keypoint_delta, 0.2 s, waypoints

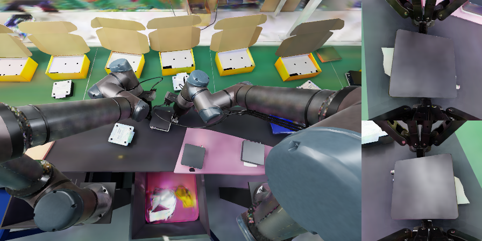R -42 728 303, -35 92 -17, 24 26 93, 0. L -165 731 321, 23 92 -32, -23 -26 -94, 0. Camera 750, 0 92 39, 100 0 0

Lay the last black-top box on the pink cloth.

R497468500500501506498499497 L504465499504502506502499497
